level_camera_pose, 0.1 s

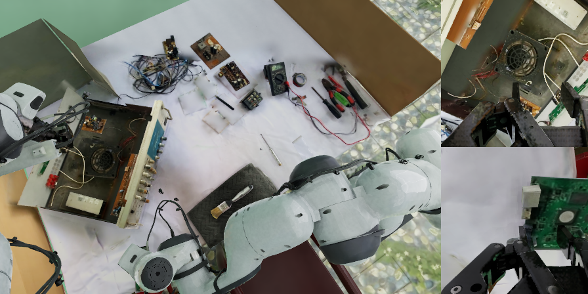R -259 957 -130, -34 93 -10, 21 -3 -98, 40. L -445 680 215, 0 100 0, -93 0 -36, 49. Camera 972, 0 95 30, 100 0 0
R435739218466593490521497402040 L389670304500600500407500464049

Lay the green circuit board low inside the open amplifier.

R436733219466593490521497402040 L389670304500600499407500464050
